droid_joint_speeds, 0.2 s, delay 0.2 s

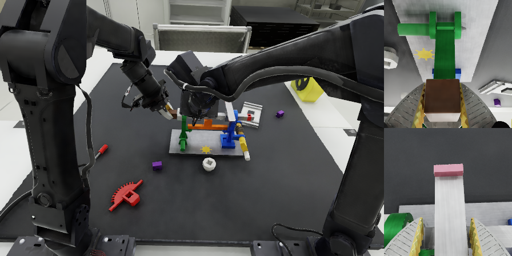R joints 50 104 71 -23 31 41, 360 20 155, 71 4 -70, 0 -100 -6, 32. L joints -8 112 85 -57 33 -103, 361 104 132, -1 -55 -83, 100 0 -2, 22. Camera -155 38 522, 76 -1 -65, 2 -100 4

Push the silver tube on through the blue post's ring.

[0.10, -0.19, 0.00, -0.23, 0.06, 0.10, 0.63, 0.00, 0.00, 0.00, 0.00, 0.00, 0.00, 1.00]
